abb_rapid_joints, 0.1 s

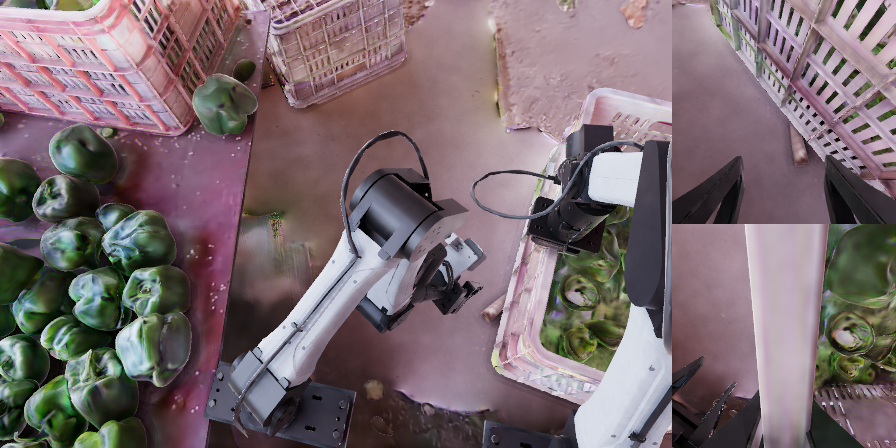R joints 2 120 61 -28 -3 11, 342 -173 283, 5 5 -100, -16 -99 -6, 16. L joints -33 156 39 75 16 1, 294 -55 182, 45 -63 -63, -71 -68 17, 57. Camera 2 2 1062, 37 22 -90, 21 -97 -15
T_ROB_R: MoveAbsJ [2.2,120.4,61.2,-28.1,-3.0,11.1], vmax, fine, tool0;
T_ROB_R: g_MoveTo 16.0;
T_ROB_L: MoveAbsJ [-32.9,156.1,39.5,74.9,16.4,1.1], vmax, fine, tool0;
T_ROB_L: g_MoveTo 56.7;

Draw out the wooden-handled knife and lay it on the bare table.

T_ROB_R: MoveAbsJ [-7.1,111.5,62.6,-36.7,-9.7,3.0], vmax, fine, tool0;
T_ROB_R: g_MoveTo 0.0;
T_ROB_L: g_MoveTo 56.2;
